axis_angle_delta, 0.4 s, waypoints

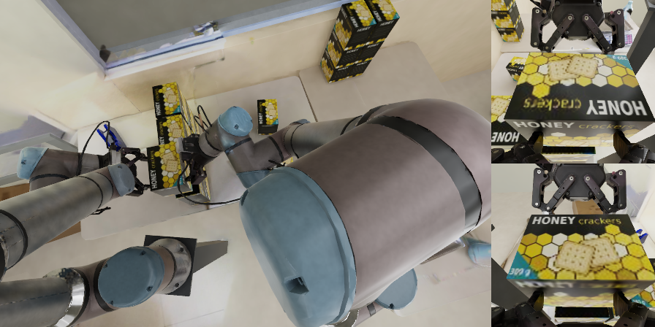R 301 229 437, -14 62 -77, 98 20 -1, 88. L 280 334 439, 11 -60 -79, -98 -19 1, 88. Camera 83 1 1175, 29 4 -96, -1 -100 -4

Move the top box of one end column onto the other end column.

right position: 1.8 0.9 3.1; rotation: 0.78 -0.43 0.46 0.6
left position: 1.9 -0.2 2.8; rotation: -0.74 -0.60 -0.30 0.3
